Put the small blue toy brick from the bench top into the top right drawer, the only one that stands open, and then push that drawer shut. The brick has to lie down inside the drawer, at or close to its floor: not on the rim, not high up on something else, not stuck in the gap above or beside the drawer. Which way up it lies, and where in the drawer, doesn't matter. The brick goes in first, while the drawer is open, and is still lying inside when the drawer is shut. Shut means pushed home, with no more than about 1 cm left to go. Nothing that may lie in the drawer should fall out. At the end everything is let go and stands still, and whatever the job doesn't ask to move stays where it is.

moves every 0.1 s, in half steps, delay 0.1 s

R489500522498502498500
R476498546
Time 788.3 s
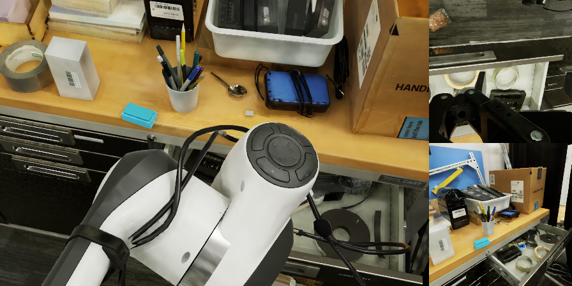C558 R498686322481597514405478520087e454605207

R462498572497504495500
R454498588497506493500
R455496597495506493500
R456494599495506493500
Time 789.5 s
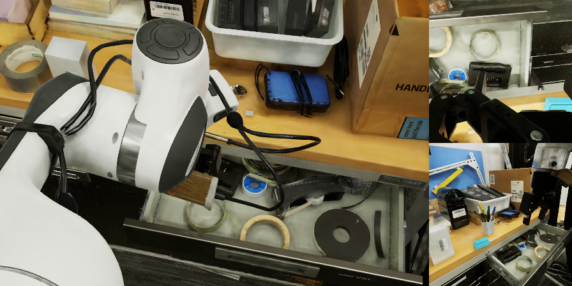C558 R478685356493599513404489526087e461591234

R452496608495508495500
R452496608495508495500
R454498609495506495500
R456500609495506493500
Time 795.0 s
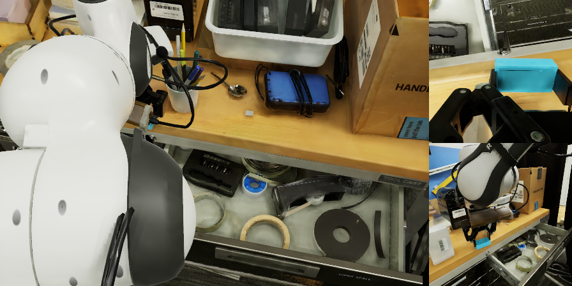C558 R459711400503600508406500535064e467593287

R495424495
R494442499
R493466503
R495482505
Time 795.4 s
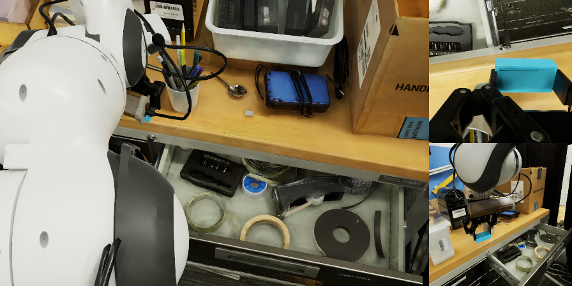C558 R459703398504599509407500536064e466591283

R494490507
R494490507
R496488509
R496490509
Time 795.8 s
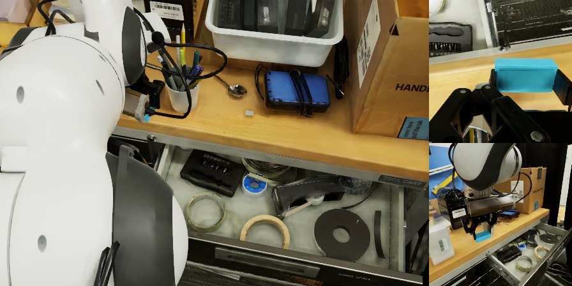C558 R459702398503600508406500535064e466591283

R498494508
R499500506
R499504504
R499506504
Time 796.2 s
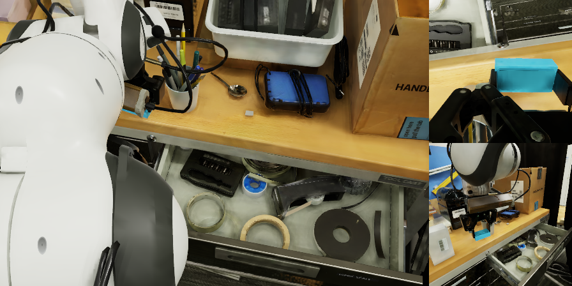C558 R458701399503600508406500535064e466591283

R500506502
R500504502
hold
hold
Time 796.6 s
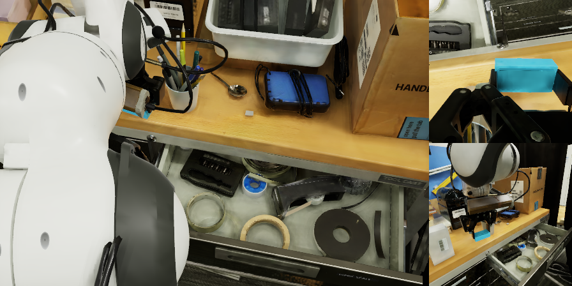C558 R458702399502600508406500535064e466592284

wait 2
R523500489500494498490
R548500476500488498490
R574500463500482498490
R593500448502480500490
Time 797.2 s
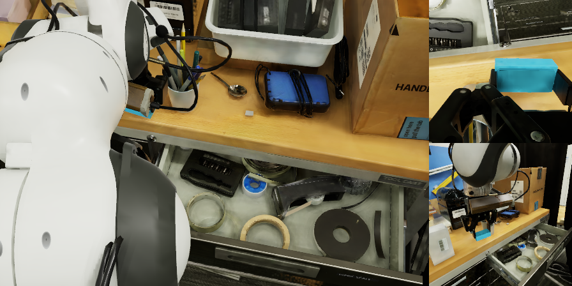C558 R462702398503600507405500530064e467591283

R597498439502480500490
R570496450504484499490
R566496449504484499490
R567498447506482499490
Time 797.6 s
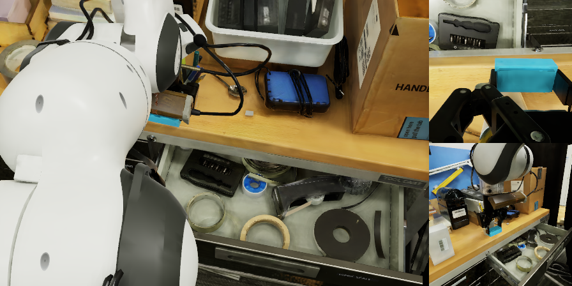C558 R475702393501600506402500521064e468590279

R578498443506480499490
R563498452506484499490
R568498451506484499490
R568498449504482499490
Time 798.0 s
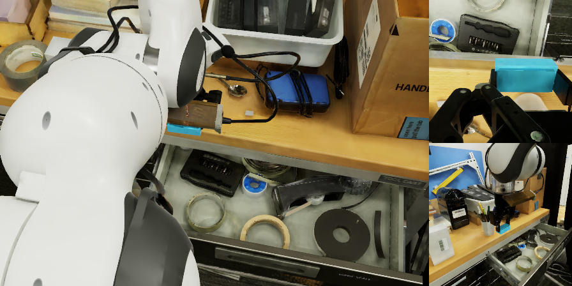C558 R485702388500600506401500512064e469589275

R580500444504480499490
R563498452506486499490
R565500453506484499490
R566502451506482499490
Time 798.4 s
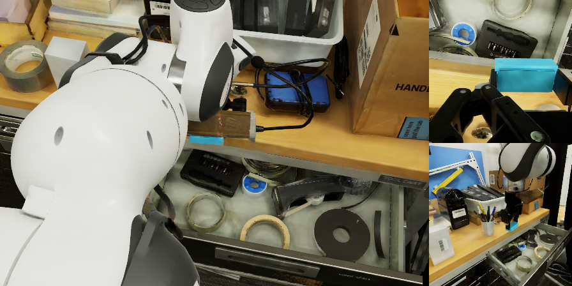C558 R496703382500600506400499503064e470589272

R575506447506480499490
R561504456506486499490
R559518455504486499490
R556532457504484499490
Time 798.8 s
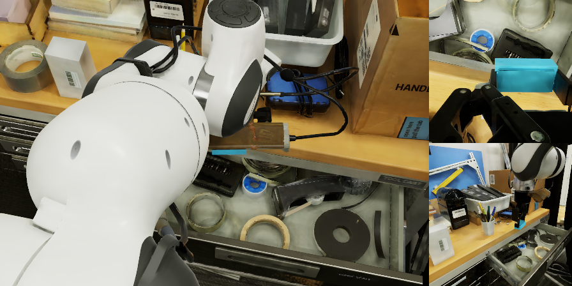C558 R506704377499600506400499495064e471588270

R563546454504482499490
R549538463506488499490
R541554472504492499490
R529570480504492499490
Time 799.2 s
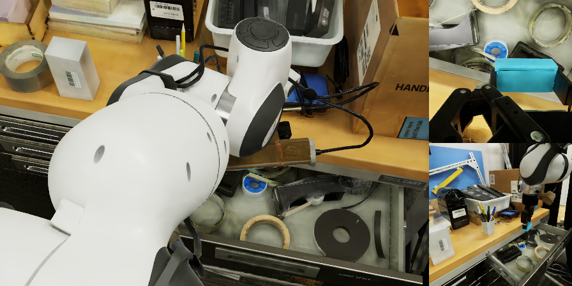C558 R514709372498600507401499487064e473589271

R527588481504492499490
R522574484504494499490
R517578487
R512582492
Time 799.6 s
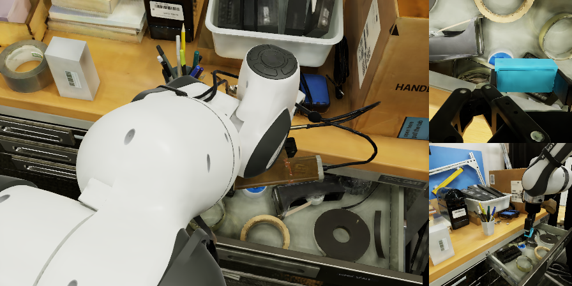C558 R516720370498600507401499484064e475590276

R508592493
R506574493
R506578493
R505578497
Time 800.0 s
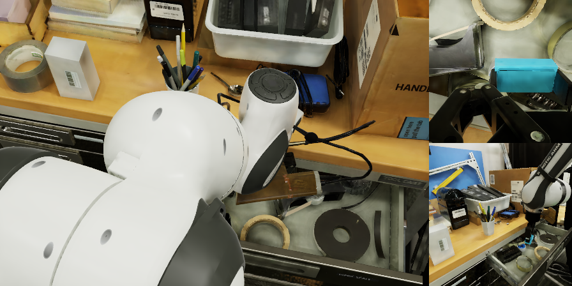C558 R517732370497600507401499483064e478593284

R503568497
R501562496
R501550496
R500542498
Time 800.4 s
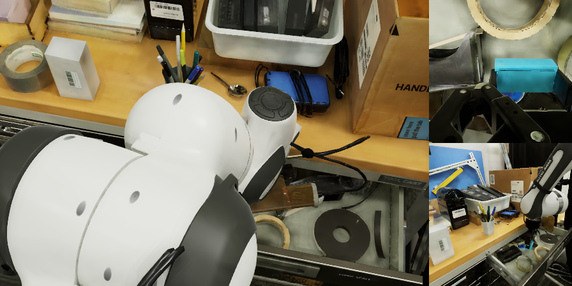C558 R517741369497600507401499484064e480596290

R500538498
R500526500
R502526500
R504524501
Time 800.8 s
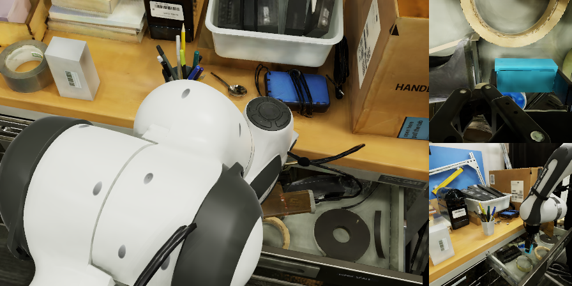C558 R517746369497600507401499483064e481598294

R504522501
R504518501
R506516501
R506516501
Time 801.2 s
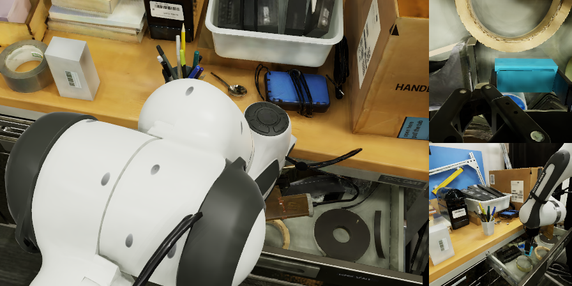C558 R517749369498600507401499483064e482599296

R508518502
R506518501
R505514503
R506510501
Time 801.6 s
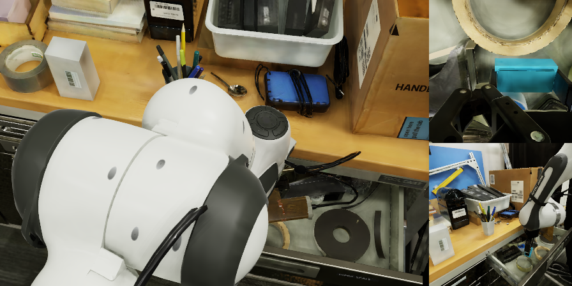C558 R517750369498600507401499483064e483600297

R506510501502500498514
R506510501502500498513
R506510499502500498513
R506508499502500498507
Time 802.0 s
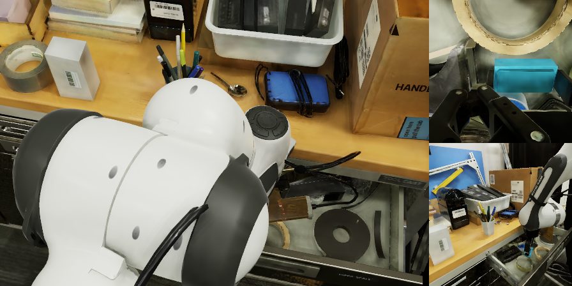C558 R517751369498600507401499483077e483600298

R504504501
hold
R500496500
R500496500
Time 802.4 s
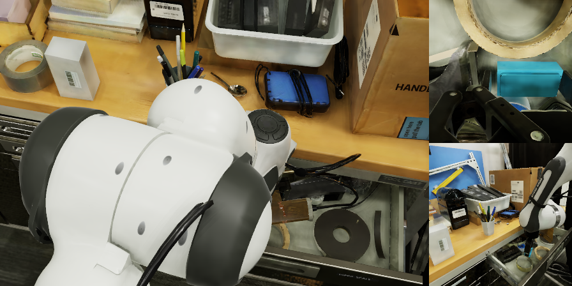C558 R517752369498600508401500483077e484600298

R498496498
R498496498
R498496498
R498496498
R498496498
R498496498
R498496498
R498496498
R498496498
R498496498
R499498496
R499500496
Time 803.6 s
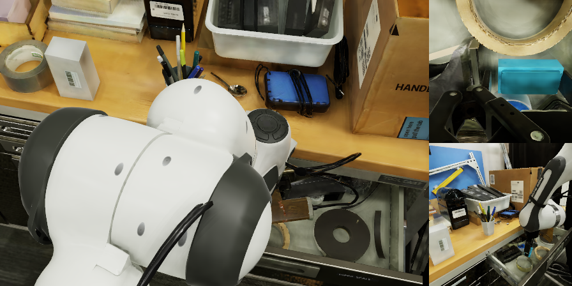C558 R518752370498600509401500483077e484600298

R497500495
hold
hold
hold
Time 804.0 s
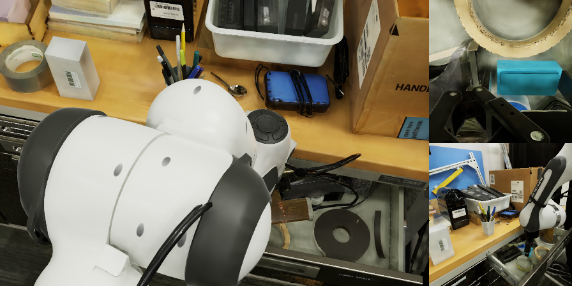C558 R517752369498600508401500483077e483600297

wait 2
R500478500
R500456500
R500422498
R502396492
R503370476498504498500
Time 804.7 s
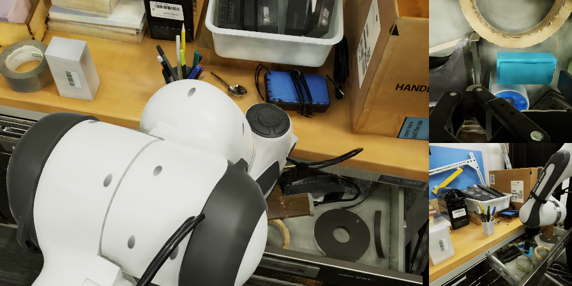C558 R517744370498600509402499482077e481597292

R505354460498506498500
R502382433498514498500
R499414412499520496500
R498446397497522495500
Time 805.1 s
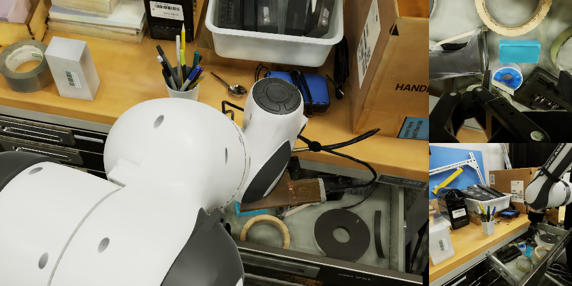C558 R519726365498599510401500486077e476590277

R495474417497518495500
R500486416497520495506
R502494413499522496506
R505496403499526496505
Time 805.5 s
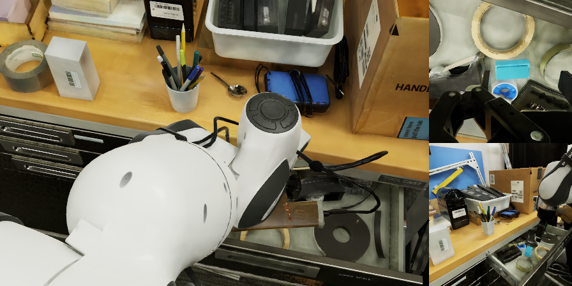C558 R518723353500600509400501494083e472588264

R507496422501522496500
R507496420501522494500
R508496418502524492500
R510498408502526490500
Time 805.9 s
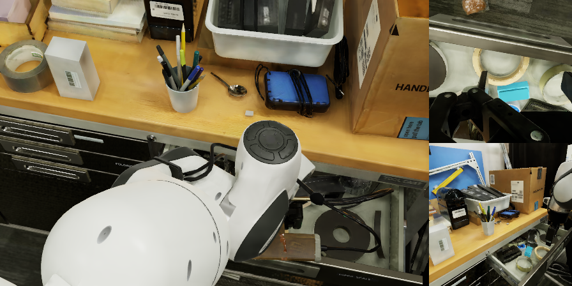C558 R518723340502600508400501504083e468587255

R507498430504522493500
R509518439504518493505
R510540445504518493505
R513552450503516495500
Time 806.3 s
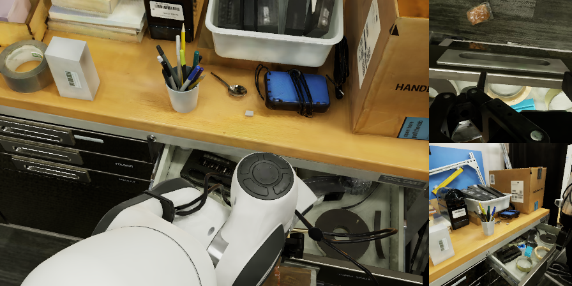C558 R518725329504600509401503513087e464588249

R515572468501514496500
R519584490501510496500
R520578502498506498500
R525570528
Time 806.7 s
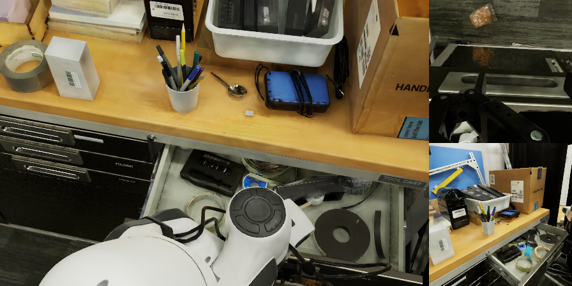C558 R518734325506599510401505517087e467587254

R528558551
R534538581500504498500
R533526603
R532520615507504497500
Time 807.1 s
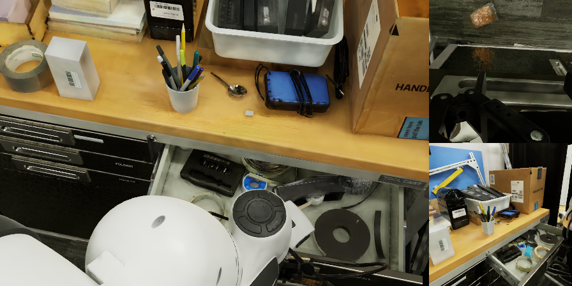C558 R521739330507599510401505516087e473588264

R529518621509504496500
R500500500500500500500
R500500500
R505500507
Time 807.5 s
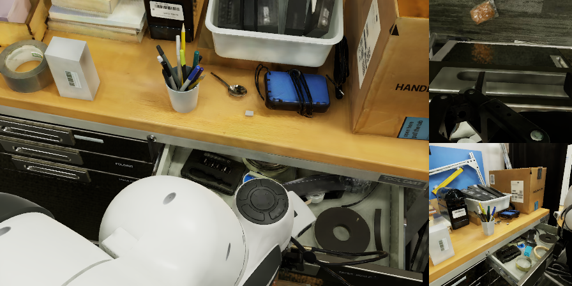C558 R521739332507599510401505516087e475588267

R505500505
R505500505
R505506505500502500500
R505514503500504500500
R507516508
R510520512
R511518523
R514516530
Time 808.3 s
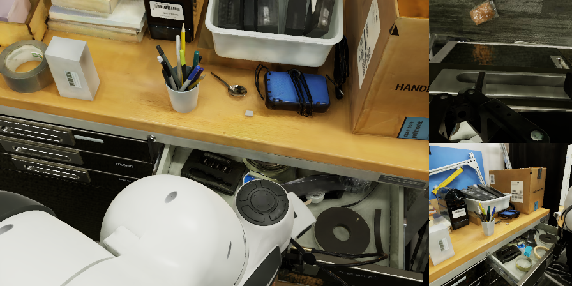C558 R521740332507599510402505517087e475588268

R514512538
R513510542
R512510539
R510510539
